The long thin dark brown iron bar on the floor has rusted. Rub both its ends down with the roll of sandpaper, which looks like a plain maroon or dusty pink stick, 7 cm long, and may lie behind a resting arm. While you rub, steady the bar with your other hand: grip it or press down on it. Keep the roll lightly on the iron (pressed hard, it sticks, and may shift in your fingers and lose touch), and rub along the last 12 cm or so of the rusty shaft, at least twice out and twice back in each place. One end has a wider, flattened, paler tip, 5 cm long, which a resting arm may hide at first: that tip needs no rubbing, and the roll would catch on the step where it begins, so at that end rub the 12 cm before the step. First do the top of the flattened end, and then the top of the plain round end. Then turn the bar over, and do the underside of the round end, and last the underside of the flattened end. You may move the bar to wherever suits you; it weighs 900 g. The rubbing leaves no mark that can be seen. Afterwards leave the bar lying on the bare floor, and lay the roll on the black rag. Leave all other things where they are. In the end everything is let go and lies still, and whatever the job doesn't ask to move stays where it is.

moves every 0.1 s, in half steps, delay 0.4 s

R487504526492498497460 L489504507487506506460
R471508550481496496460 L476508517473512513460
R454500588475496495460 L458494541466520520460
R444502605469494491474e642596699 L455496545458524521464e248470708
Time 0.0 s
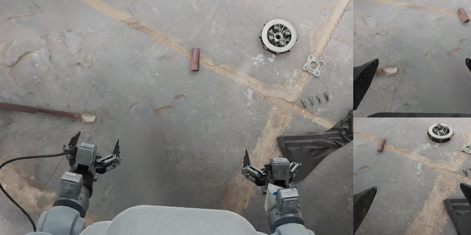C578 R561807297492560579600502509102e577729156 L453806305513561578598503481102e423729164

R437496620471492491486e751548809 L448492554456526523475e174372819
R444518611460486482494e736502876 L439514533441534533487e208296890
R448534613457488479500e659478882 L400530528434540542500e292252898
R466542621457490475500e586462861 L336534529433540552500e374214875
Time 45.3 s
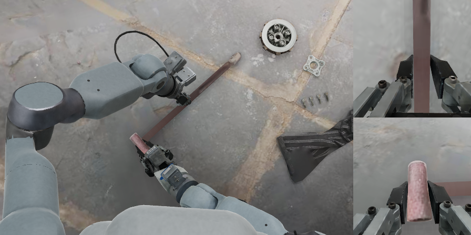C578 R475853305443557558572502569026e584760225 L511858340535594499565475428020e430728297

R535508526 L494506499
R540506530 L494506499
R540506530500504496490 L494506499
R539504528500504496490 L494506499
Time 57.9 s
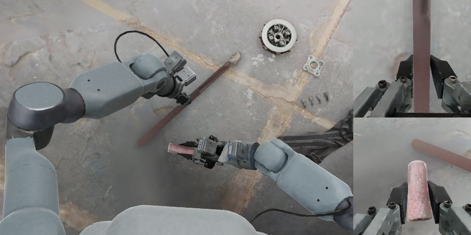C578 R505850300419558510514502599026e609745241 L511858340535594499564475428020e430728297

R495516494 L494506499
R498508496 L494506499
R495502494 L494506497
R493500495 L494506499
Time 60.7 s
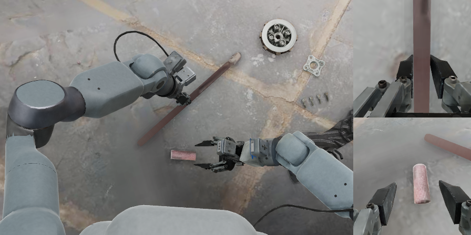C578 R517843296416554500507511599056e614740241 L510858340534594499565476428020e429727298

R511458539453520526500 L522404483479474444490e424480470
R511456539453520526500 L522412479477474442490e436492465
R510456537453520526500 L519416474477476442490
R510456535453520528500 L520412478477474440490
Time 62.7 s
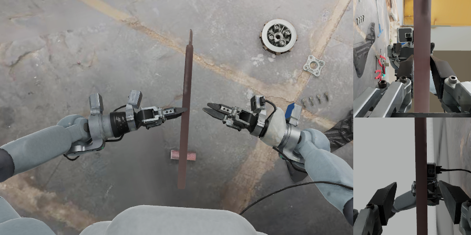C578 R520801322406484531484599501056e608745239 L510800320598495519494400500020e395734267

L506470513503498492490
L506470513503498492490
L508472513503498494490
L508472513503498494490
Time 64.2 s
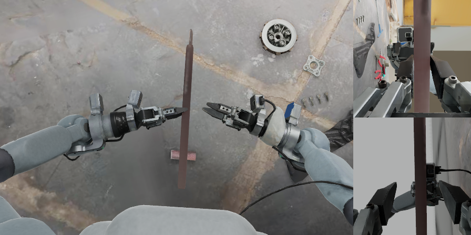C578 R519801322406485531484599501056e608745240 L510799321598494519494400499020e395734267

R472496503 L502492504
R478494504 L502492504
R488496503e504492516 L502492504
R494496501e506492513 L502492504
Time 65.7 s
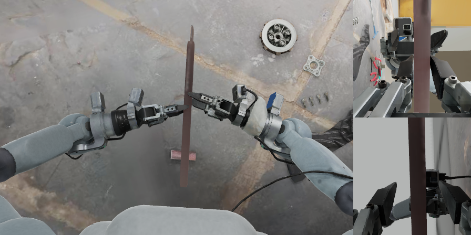C578 R508798328406484530484599501050e607745247 L511797322598491520491400499020e396734267

R498500500500500500481 L500496502
R498500500500500500481 L500496502
L500496502
hold
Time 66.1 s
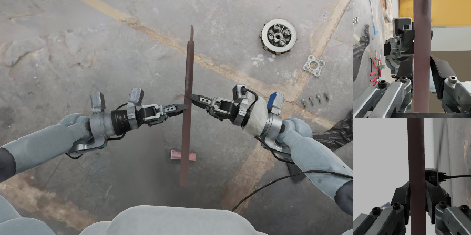C578 R508798328406484530484599501020e606745247 L511797322598491520491400499020e396734267

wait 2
L500498502500500500540
L500498500500500500540
L500502500500500502540
R500494498e505494507 L498514496498500504524
R500492502e507490511 L462528486499500506511
R503488506 L427534476499502506505
R507490511 L396548468501502510500
R511494511 L385560465506502513500
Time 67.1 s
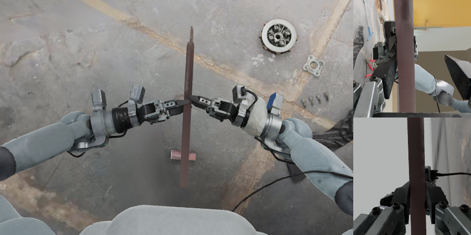C578 R508800327406486530485599500020e606744248 L512793323597488520488401497062e395733268

R500508518505496487490e509480529 L427574456521508522500
R493524523509490475490e509472547 L463584456535514528500e505514487
R488538536518484460490 L495582460546518529500e516520496
R484552538521478451490 L505582469552516528500
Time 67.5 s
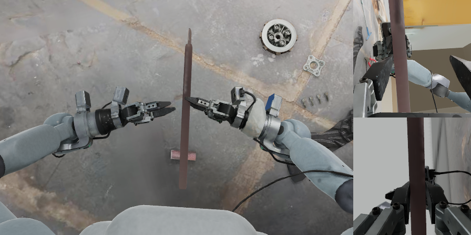C578 R507800326405486529485599500020e607743250 L498792321597486519487401494070e392731266

R481552542520476449490 L510582467552516530500
R475548545521478451490 L510584469552516530500
R475548543521478451490 L510580465554518530500
R472548539521476451490 L512580464554518530500
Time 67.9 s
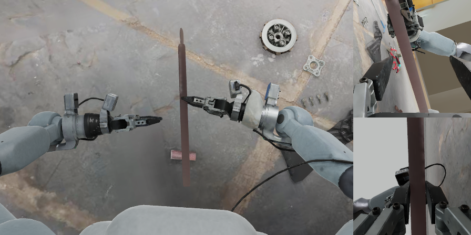C578 R505810329402508519509599507020e608739257 L494803313600496506498407465070e392732265

R468548540521476451490e460466575 L510576467554518528500e498500496
R469548542521476451490e449466578 L510574465552518528500e495500493
R473550541520476449490 L510570469553516526500
R475556541518476448490 L510568465553516526500
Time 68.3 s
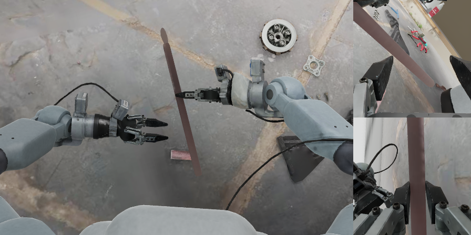C578 R502825335410544506544586524020e604734269 L498815307599514495506430429070e394732268

R475556541518476450490 L510568465553516526500
R475556543520478449490 L510568463553518526500
R491552531516484462490e414484544 L505566469540514520500
R504546518509490475490e435486530 L499564476526508513500e512522484
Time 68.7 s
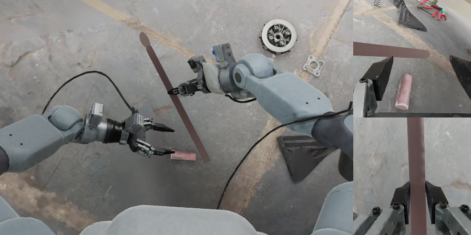C578 R498839341434575499567560544020e592730283 L502827302594534491504466406070e394731268

R529542507506496485490 L492568485511502509500e518532482
R534534500503500494490 L487566489500496504500
R527524493 L479550496501496506500
R521516492 L477534495501498506500
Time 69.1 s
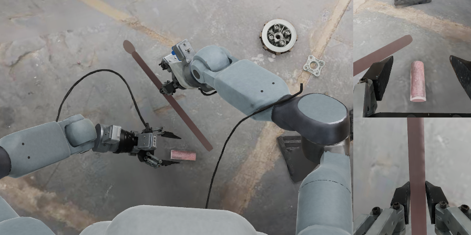C578 R493851345459591500573533560020e575729292 L506838298587549495494500400070e394731269

R514506500 L483522496
R510504501e505486509 L483522496
R506502501e501486510 L485522494
R508502501 L485522494
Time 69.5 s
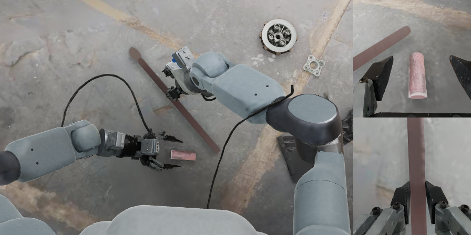C578 R498858344464593501574528562020e572729292 L507844296587549496493503400070e397735267

R506502501 L485520496
R506502501 L485520494
R506502503 L485520494
R506502503 L485520494
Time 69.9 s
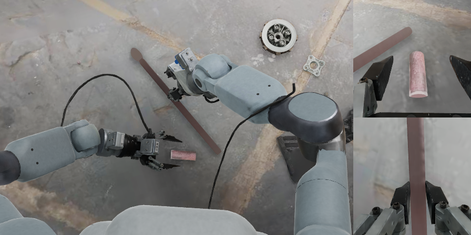C578 R498858343463593501574528561020e573728293 L506845297587549496493503400070e397735267

R506502501 L485520494
R506502501 L485520494
R506502501 L487518493
R506502501 L491512495
R506502501 L494506499
R506502501 L496506498
R506502501 L496506498
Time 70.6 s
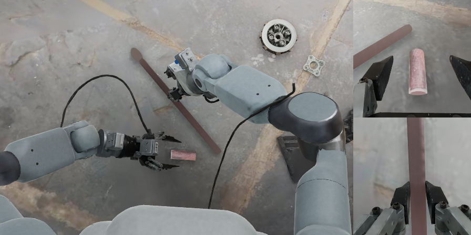C578 R498858343463593501574528561020e573728293 L506846296586550496494503400070e397735267

R506502501 L496506498
R506502501 L498504498
R506502501 L498504498
R504502502
R504502502
R504502502
R504502502
R504502502
R504502502
R504500502
R504500502 L514514502500498500472
R504502502 L525524507500498500472
R504502502 L527524505498500500480
R504500502 L517518508500500500495
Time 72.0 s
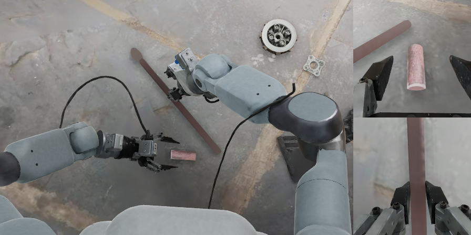C578 R498858343463593501574529561020e573728293 L505847296586551496494503400070e398736267

R504500502 L507518505
R504502502e497486510 L502518502
R504502502e495484513 L500516502
R504502502 L500514502e509514487
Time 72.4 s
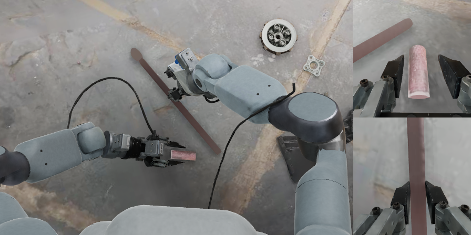C578 R498858343463593501574529561020e573728293 L509851297586551497494503400043e402739268

R504500502 L502514502e510516485
R504500502 L502512504
R504502502 L502508504
L500504504
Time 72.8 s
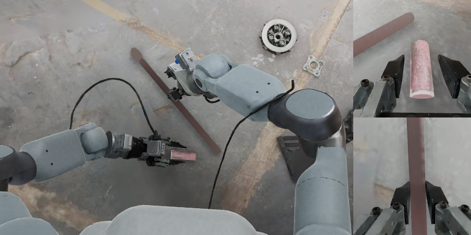C578 R498858343463593501574529561020e572726294 L510855297586551497494503400043e405741268

hold
L500498504
L502496502
L502496502
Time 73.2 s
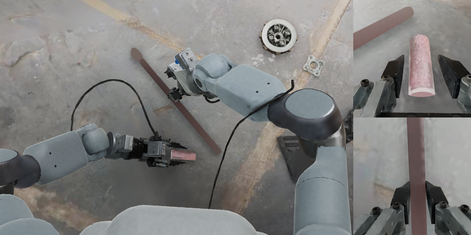C578 R498858343463593501574529561020e572726295 L510857297586551497495503400043e407744266

L502496502
L502496502
L502496502
L502496502
L502496502
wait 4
L500500500500498500460
L500500500500498500460
L498502500500500500470
